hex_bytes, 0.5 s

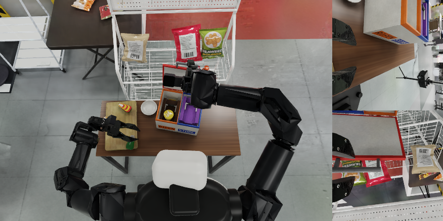R 94 941 606, -5 62 78, 12 -78 62, 39. L -172 1251 363, 86 50 -13, -15 0 -99, 47. Camera 1347, -1 93 38, 100 1 0

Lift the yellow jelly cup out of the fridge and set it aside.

8ED50D745B5580A8B667080080080080080080083A
